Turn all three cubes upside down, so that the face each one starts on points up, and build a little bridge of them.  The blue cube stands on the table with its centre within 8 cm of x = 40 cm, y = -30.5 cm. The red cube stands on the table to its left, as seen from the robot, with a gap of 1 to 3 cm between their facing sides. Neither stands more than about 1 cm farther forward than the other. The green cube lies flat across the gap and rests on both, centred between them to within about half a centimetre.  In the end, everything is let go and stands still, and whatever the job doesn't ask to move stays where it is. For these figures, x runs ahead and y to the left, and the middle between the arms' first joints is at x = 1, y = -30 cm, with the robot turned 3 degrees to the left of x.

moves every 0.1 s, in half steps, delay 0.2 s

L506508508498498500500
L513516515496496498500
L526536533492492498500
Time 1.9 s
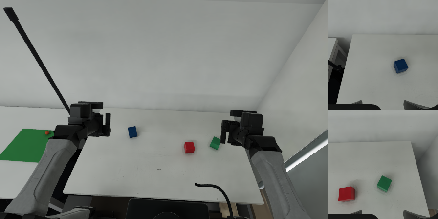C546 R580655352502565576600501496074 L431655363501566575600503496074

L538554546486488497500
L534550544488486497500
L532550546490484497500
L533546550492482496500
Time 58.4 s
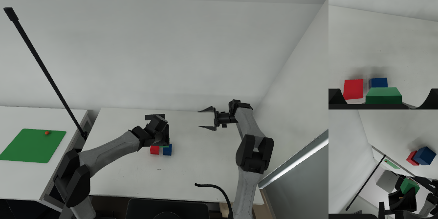C546 R550654383410537524502558419074 L506681363527575560596477486046

R522474501502506506500 L473532487486496531490
R520474501502504506500 L477530489487496527490
R518476501500504506500 L479528487487496525490
R514476499500504506500 L481524489491496521490
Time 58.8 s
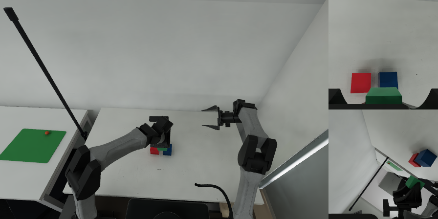C546 R554653384411537527500559419074 L504686361515583554599490488046

R514484501498504506500 L481522489491496521490
R516488501496504506500 L483522491491496521490
R514488499496504506500 L486518493493496516490
R510488499496504506500 L486516493495496512490
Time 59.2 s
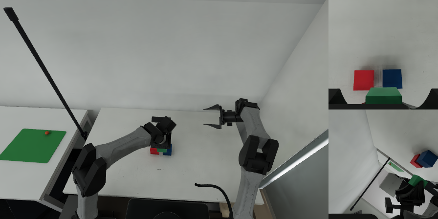C546 R556652385412536529499561421074 L503689360508586551599497489046

R506492498496502506500 L483512491495496510490
R504492498496502506500 L486510495496498508490
R504492498496502506500 L488508497496498506490
R502492498496502506500 L492508496498498506490
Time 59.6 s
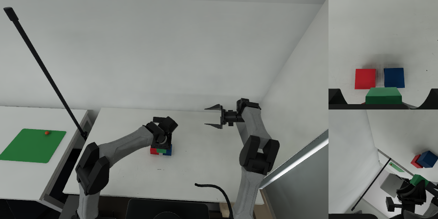C546 R557651385412536530498561421074 L502690360505587549599501489046

R502492498498500506500 L494506498
R502494498 L496504500
R502496496
hold
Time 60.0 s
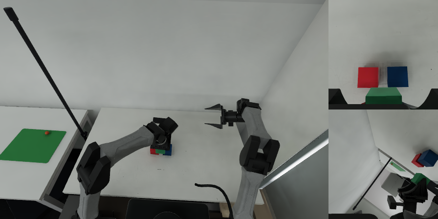C546 R558651385411535530496560420074 L501691359502588548599504489046

hold
hold
hold
hold
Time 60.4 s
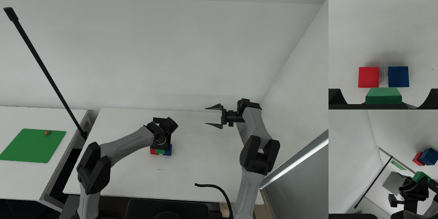C546 R558650385411534530495559420074 L500691359501588548599504490046

hold
hold
hold
L503498514
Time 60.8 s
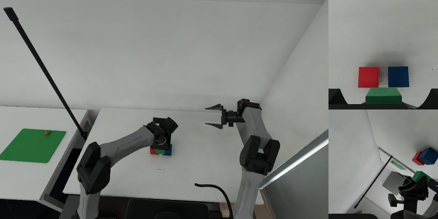C546 R558650385411534530495559420074 L500691359501588548599504490046

L501500528
L500508546
L497518552
L489522551496500500490
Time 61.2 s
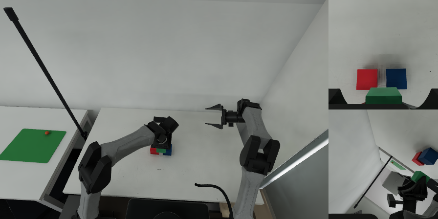C546 R558650385411534530496560420074 L502691361502587549599503490046

L490528537
L495526522
L501526514
L503524510
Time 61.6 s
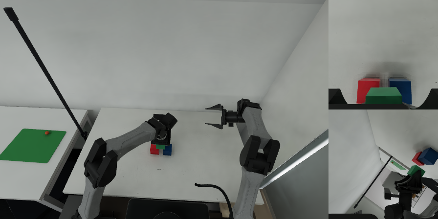C546 R558650385411534530496560420074 L501694368500588548600504492046

L498528508
L494534504
L492538500496504502490
L492536498496504502490
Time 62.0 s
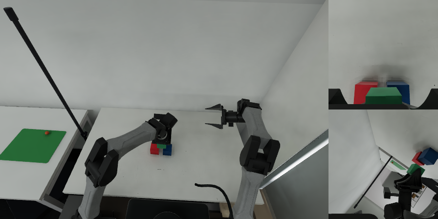C546 R558650385411534530496560420074 L502695369502587550600502492046

L492534498496504502490
L492530500
L492526500
L492524500
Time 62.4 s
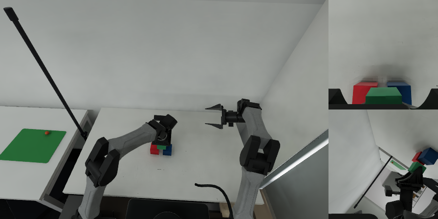C546 R558650385411534530496560420074 L502697369502587550600502492046

L492522498496502502490
L490522499494502502490
L490522499494502504490
L490522499494502504490
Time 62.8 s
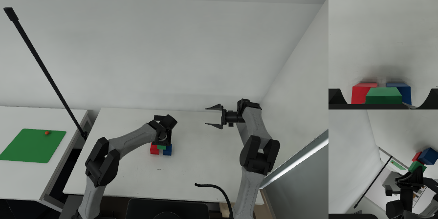C546 R558650385411534530496560420074 L502698370502587550600502491046

L490518499
L492510498
L496504498
hold
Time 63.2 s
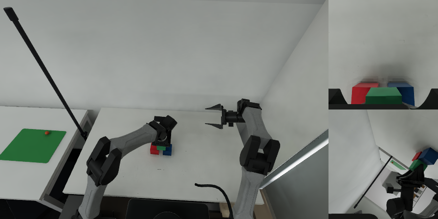C546 R558650385411534530496560420074 L501700369501588548600504491046

hold
hold
L500504500500500500530
L500508500500500500530
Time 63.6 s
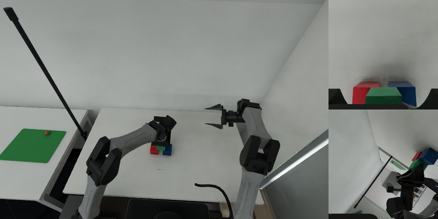C546 R558650385411534530496560420074 L501701369501588548599504491046

L500506500500500500528
L502504500502500498508
L502478500
L500454498
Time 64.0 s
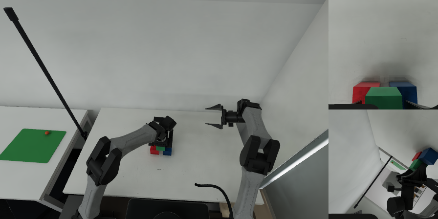C546 R558650385411534530496559420074 L501702369501588547599504490075

L498414496
L498380494
L497374480
L492386458
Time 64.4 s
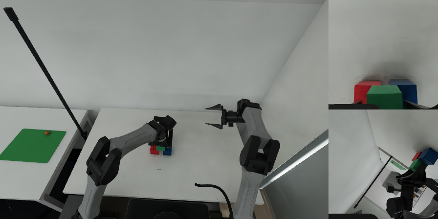C546 R558650385411534530496559420074 L501697369501588547599504490074

L487416443
L491438442
L497452450
L494460458
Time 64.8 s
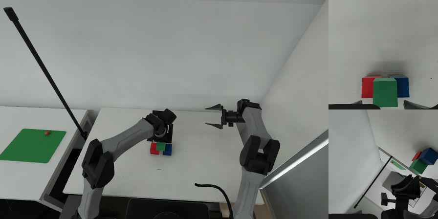C546 R558650385411534530496560420074 L500686366502588548599503490074

L490466464
L490468468
L492466470
L492466470
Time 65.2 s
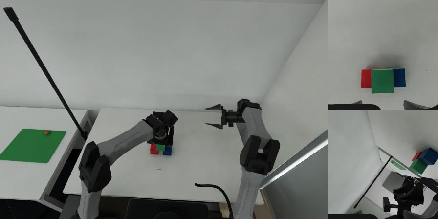C546 R558650385411534530496560420074 L500684361502588547599504489074

L493464472
L493466478
L493468484
L493472486
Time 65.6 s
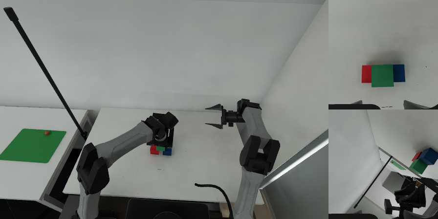C546 R558650385411534530496560420074 L500683358502589546599504489074

L493472488
L493472488
L495474490
L498484494
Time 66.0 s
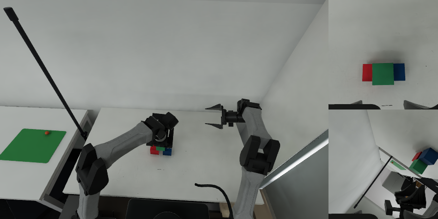C546 R558650385411534530496560420074 L500682357502588547599504490074

L498494498
hold
L500504500
L502504502
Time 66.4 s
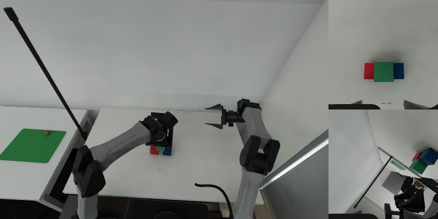C546 R558650385411534530496560420074 L499678356502587549600503491074

L502504502
L502504502
L502504502
L502504502
L502504502
L502504502
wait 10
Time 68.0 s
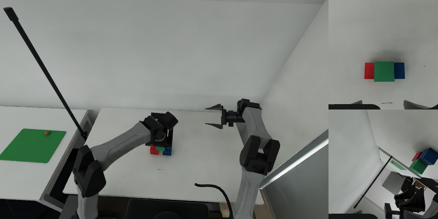C546 R558650385411534530496560420074 L499679356501588548600504491074

done
